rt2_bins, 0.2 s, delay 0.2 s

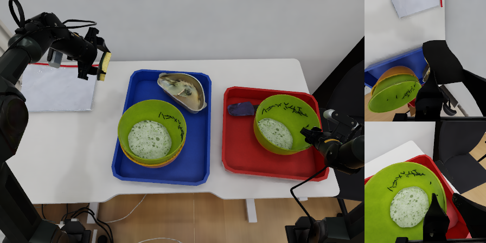R 309 -433 136, 59 -28 -75, -52 -85 -9, 41. L 503 252 279, 36 -28 -89, 88 -23 43, 55. Camera 7 17 849, 45 -1 -89, -1 -100 0

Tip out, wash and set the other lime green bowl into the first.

0 136 154 139 128 138 153 148 128 128 128 128 128 128 209
